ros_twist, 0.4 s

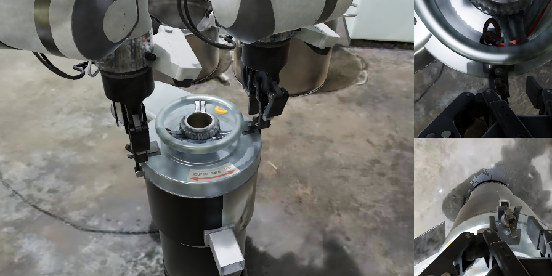R 448 -140 -29, 0 0 -100, -97 -25 0, 41. L 384 77 -32, -3 0 -100, -98 -20 3, 42. Camera -130 -3 428, 75 -5 -66, -8 -100 -1

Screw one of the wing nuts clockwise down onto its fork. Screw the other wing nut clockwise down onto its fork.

right_twist: {linear: {x: -0.001, y: 0.000, z: 0.001}, angular: {x: 0.00, y: 0.00, z: -0.27}}
right_gripper: {position: 0.012}
left_twist: {linear: {x: 0.001, y: 0.001, z: 0.000}, angular: {x: 0.00, y: -0.01, z: -0.27}}
left_gripper: {position: 0.012}
